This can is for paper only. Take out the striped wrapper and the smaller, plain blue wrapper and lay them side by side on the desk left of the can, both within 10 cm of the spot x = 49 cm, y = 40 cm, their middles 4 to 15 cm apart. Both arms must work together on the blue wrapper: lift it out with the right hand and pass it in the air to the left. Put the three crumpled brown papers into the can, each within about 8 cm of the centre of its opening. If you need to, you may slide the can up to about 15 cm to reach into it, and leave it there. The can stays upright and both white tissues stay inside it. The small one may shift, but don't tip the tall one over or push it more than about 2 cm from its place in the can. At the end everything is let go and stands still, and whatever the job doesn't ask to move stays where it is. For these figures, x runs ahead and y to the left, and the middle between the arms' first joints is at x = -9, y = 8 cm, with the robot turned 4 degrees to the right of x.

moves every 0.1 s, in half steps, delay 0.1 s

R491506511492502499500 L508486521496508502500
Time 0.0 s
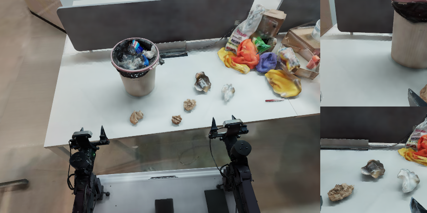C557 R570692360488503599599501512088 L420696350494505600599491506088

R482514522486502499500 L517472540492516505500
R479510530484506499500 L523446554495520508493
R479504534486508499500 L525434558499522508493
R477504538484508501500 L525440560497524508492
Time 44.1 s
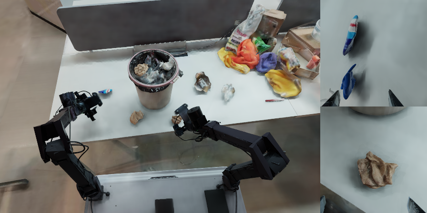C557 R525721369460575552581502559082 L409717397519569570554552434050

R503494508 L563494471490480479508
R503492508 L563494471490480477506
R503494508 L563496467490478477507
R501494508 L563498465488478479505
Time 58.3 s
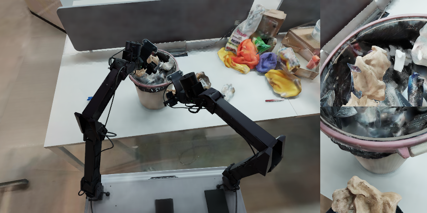C557 R510671380455570556584512553045 L482664424530558575580527447061

R492456497496504502490 L478488478501492494500
R488452503496506502490 L474482476503492492505
R481444510496506504490 L469482467503490492505
R477436512497506506490 L465482463503488492500
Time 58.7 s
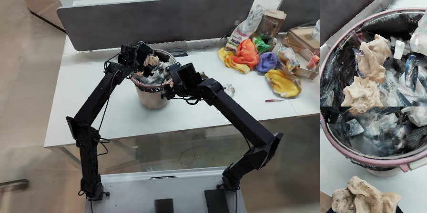C557 R507660381455569556585515550045 L478663418528558576583525450066

R472452524495506506490 L460478458505486490500
R463468537495506506490 L452482450505484490500
R456494548495506506490 L449484443505482488505
R455510550495506506490 L449484445505482488505
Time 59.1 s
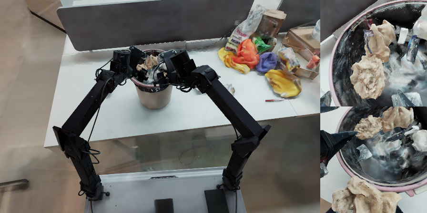C557 R499653388453568557586519547045 L470661408524556580588522458068

R457520552495506506490 L449490445505482488505
R461522555497504506490 L447498445503482488500
R461524555497504506490 L449502443503482488500
R461524555499504508490 L449504445503482488500
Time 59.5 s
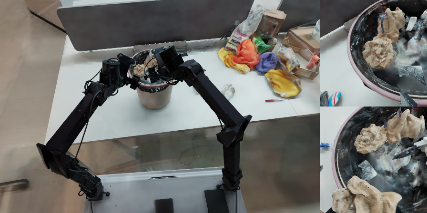C557 R491659399453569556586523545045 L460660397518553583593518468072

R464532549497504506490 L449508445505482490505
R468536543496504504490 L449512445505482490505
R475542530494502499490 L449512445503482490505
R484548521492502495490 L449512445503482488500
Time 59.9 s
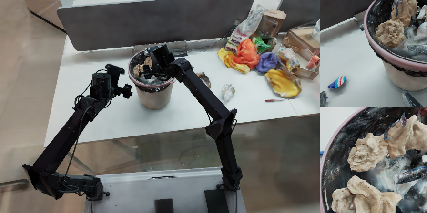C557 R486666407454569555587525542045 L452662387513551585596514477077

R491552515493502493490 L449514445503482488500
R493554511491500493490 L451516445503484490500
R497532506494500495490 L451516445503484490505
R500512502 L449516445503482490505
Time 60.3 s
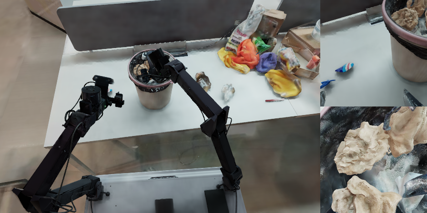C557 R483677409457575550588524541045 L441664374507548587599509488081

R502494498500502500517 L449520443501482490505
R500492498500502502517 L449522443501482490500
R502492498502502500515 L451524443499484490500
R502494498 L451524443499484490500
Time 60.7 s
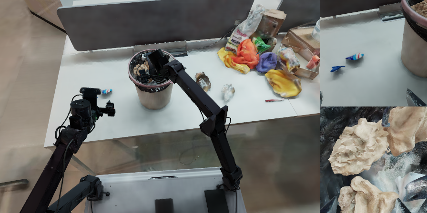C557 R483677409457575550588524541060 L431666364499546589600503499085

R500494498 L471518465499492494500
R500490498 L491512487
R507466491504500502500 L504510500
R516444481506500505500 L502508500
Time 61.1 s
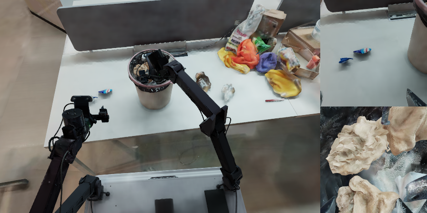C557 R483678409457575550588523540060 L427667359497545589600501503085

R523424470510500505500 L502508500
R527414466512500505500 L502508500
R525430468510500503500 L500508500
R530444460516496499508 L500508502
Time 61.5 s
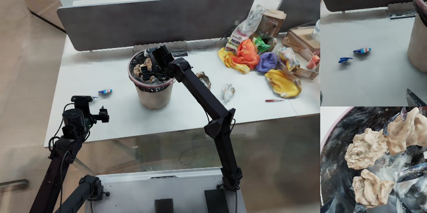C557 R487664405454570555587525542060 L427667359497545589600501503085

R534448451524494496508 L502508502
R523452466522494500505 L502508500
R521450472526494500508 L502506500
R527460464528494498507 L502506500
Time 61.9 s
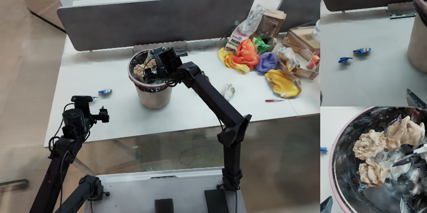C557 R492658397453564560586518548070 L427667359497545589600501503085

R530456456530492497510 L500508502
R523446464530492501507 L500508500
R520456474524496500500 L502506500
R513476485514498499500 L502506500
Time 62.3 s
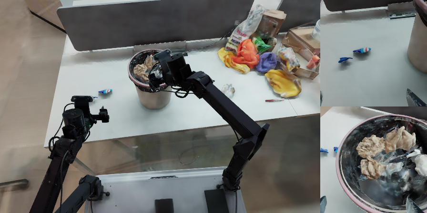C557 R497652391450556566583510554080 L427667359497545589600501503085

R511480487512498499507 L502508502
R511480485512498499507 L500506502
R512478483512498499500 L500506500
R509476487512498499500 L502506500
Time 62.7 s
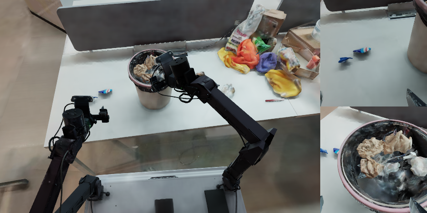C557 R499650388449552569582506556086 L427667359497545589600501503085

R509480489510500499500 L502506500
R509482489510500499500 L502506500
R509482489510500501500 L500508502
R509482491508500501500 L500508502
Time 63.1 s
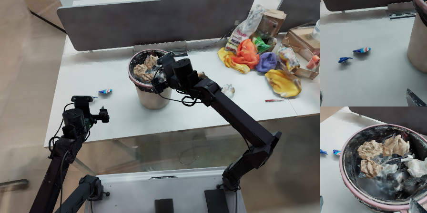C557 R500648385449549571582502558086 L428667359497545589600501503085

R507486495 L502506500
R504490498 L502506500
R502494498 L500506500
R502494498 L500506502
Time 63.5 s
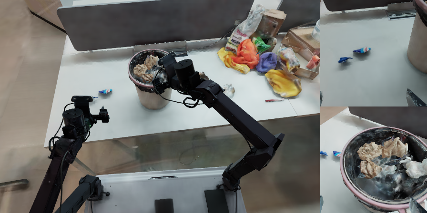C557 R501646385449548571581501558086 L428667359497545589600501503085

R502494498 L500508502
R502492500 L502506500
R502490500 L502506500
R502490498 L500506500
R502490498 L500506502
R502490498 L502506502
R502490498 L502506500
R502490500 L500506500
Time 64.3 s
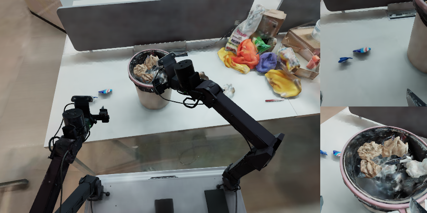C557 R500647385449548571581501558086 L428667359497545589600501503085

R502492500 L500506500
R502494500 L502506500
R502494500 L502508502
R502494500 L500508502
R502496500 L500506500
R502496500 L502506500
R502496500 L502506500
L500508502
L500508502
L502506500
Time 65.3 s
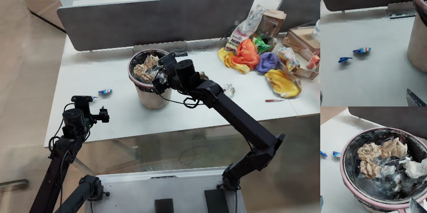C557 R501646384449547572582501558086 L428667359497545589600501503085

L502506500
L500506500
L500506502
L500508502
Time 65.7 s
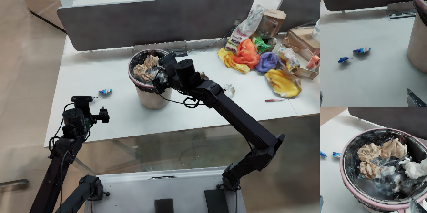C557 R501646385449547572582501558086 L428667359497545589600501503085

L502506500
L502506500
L500506500
L500506502
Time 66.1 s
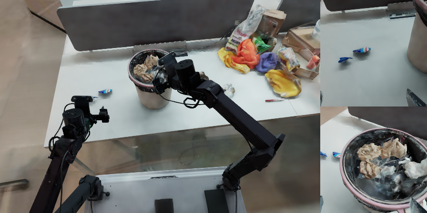C557 R501646385449547572582500558086 L428667359497545589600501503085

L500508502
L502506500
L502506500
L502506500
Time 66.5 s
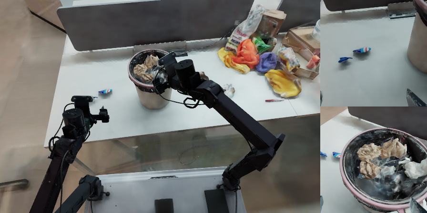C557 R501646385449547572582500558086 L427667359497545589600501503085

L500506502
done
